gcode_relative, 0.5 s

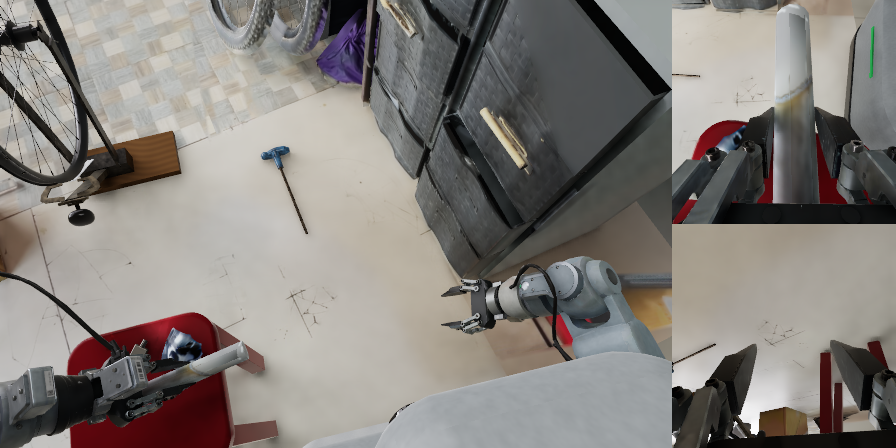R 256 -183 242, 16 52 -84, -96 29 -1, 59. L 213 292 460, 10 -67 -74, -98 -19 3, 31. Camera 114 81 1194, 37 -8 -93, -21 -98 0

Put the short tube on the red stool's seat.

T1 G91 G1 X0.0 Y0.0 Z0.0 A0.0 B0.0 C0.0 S59.6
T2 G91 G1 X-25.2 Y54.5 Z-12.5 A2.0 B-1.3 C-1.0 S0.0
